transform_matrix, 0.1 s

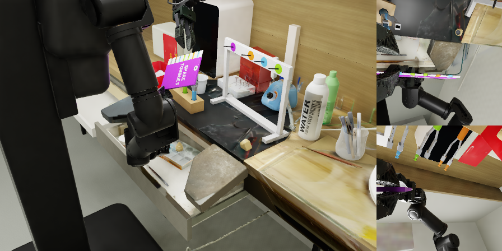R 262 -10 150, 54 62 57, -79 13 60, 7. L 382 16 278, -41 -63 -67, -85 0 52, 25. Camera -380 -1075 737, 49 70 -52, 81 -58 -1
right matrix: -0.297 -0.789 0.538 0.262 0.776 0.129 0.618 -0.010 -0.557 0.600 0.574 0.150; gripper: 0.007
left matrix: 0.331 -0.852 -0.406 0.382 -0.780 -0.005 -0.626 0.016 0.531 0.524 -0.666 0.278; gripper: 0.025

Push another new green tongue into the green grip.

right matrix: -0.297 -0.788 0.538 0.262 0.775 0.130 0.619 -0.010 -0.558 0.601 0.572 0.150; gripper: 0.000
left matrix: 0.355 -0.808 -0.470 0.378 -0.717 0.087 -0.692 0.003 0.600 0.583 -0.548 0.291; gripper: 0.026
